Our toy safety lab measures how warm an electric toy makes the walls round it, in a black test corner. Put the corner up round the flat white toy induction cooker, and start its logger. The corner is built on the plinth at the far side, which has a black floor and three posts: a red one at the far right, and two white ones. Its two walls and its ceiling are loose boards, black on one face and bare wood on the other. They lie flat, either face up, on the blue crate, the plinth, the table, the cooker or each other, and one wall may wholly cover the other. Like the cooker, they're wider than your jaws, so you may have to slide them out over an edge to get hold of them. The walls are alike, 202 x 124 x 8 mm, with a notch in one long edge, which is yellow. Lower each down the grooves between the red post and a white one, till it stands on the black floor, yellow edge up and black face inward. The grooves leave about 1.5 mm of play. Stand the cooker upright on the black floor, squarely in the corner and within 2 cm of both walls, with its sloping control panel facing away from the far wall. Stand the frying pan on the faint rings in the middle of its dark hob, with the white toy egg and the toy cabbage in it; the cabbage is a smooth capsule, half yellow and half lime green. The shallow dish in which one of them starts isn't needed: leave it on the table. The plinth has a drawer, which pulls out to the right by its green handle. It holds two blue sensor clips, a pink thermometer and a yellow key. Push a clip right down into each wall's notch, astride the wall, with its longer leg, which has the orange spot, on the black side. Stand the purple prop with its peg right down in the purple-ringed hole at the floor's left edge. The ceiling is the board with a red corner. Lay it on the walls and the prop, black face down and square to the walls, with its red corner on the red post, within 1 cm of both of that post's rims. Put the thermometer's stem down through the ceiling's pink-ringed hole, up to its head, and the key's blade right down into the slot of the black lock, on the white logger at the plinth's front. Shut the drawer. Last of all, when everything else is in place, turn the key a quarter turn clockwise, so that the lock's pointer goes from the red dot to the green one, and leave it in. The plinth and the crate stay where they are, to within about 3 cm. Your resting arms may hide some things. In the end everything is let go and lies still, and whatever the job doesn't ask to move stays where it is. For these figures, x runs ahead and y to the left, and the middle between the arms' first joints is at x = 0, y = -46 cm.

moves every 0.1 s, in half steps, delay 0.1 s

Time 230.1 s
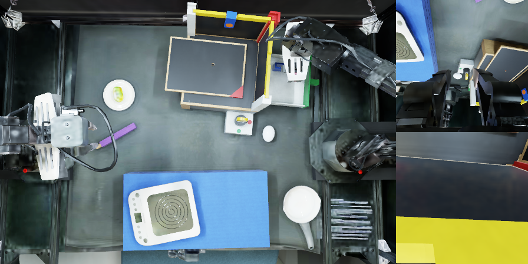C586 R572691314520598503502496600030 L452643258550587506489500599028

R491522513499510506500
R494516510499508504500
R496514507499508504500
R495516505497508503500
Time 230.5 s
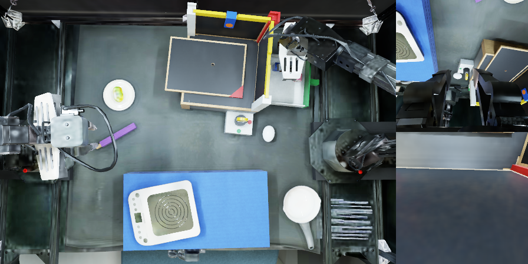C586 R571694315518598502507497600030 L452643258550587506489500599028

R495516505497508505500
R495514505497508505500
R497508505499506504500
R499504502
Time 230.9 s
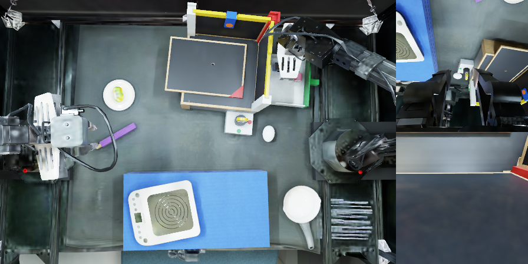C586 R570697316516599500510498599030 L452643258550587506489500599028

hold
hold
hold
R500512500
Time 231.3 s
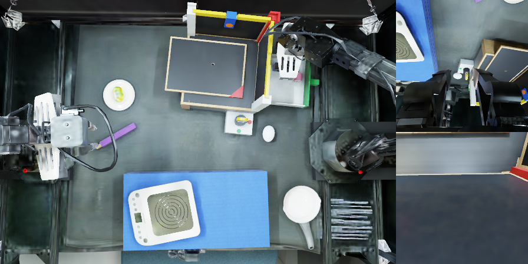C586 R570698316516599500511499599030 L452643258550587506489500599028

R500526500
R500536500
R500538500
R502532500
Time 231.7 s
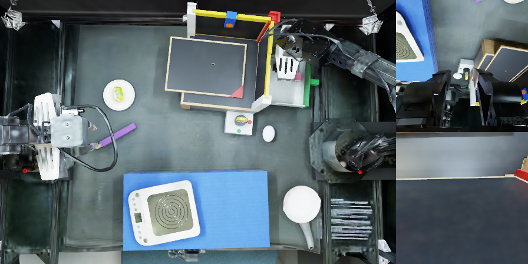C586 R570702317515599499512499599030 L452643258550587506489500599028

R502526500
R502516500
R501510498
R501504498
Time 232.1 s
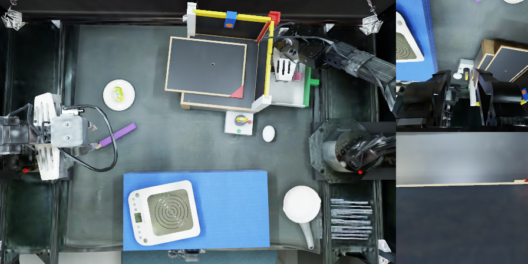C586 R570706317515599499512499599030 L452643258550587506489500599028

hold
hold
hold
R502502500500500498470
R500502500500500498470
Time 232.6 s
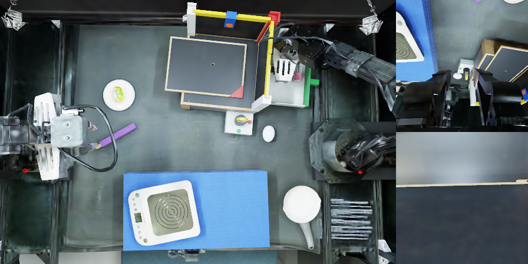C586 R570706317515599499512499599025 L452643258550587506489500599028

R500500500500500500482
R500500500500500500482
R500500500500500500482
R500482498
R500464500
R498448500
